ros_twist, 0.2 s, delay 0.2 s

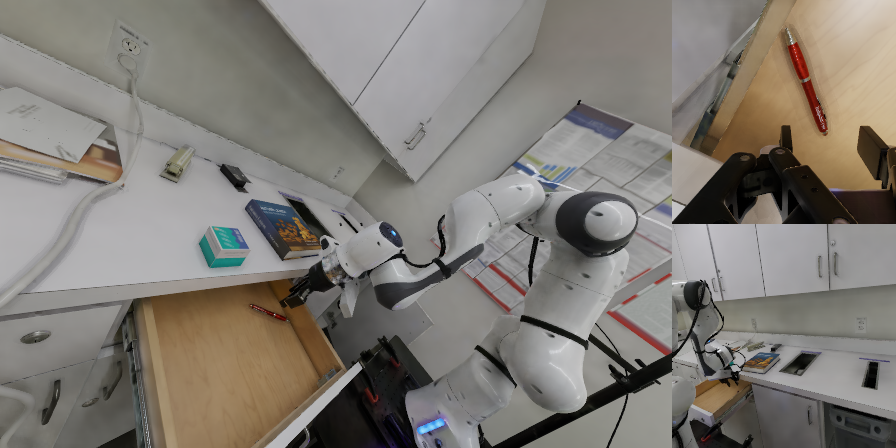R 459 243 -50, 27 1 -96, -47 88 -12, 53. Camera 241 692 356, 46 -84 -29, -59 -53 60

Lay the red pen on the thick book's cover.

twist: {linear: {x: 0.029, y: 0.003, z: -0.115}, angular: {x: 0.00, y: -0.01, z: 0.00}}
gripper: {position: 0.034}
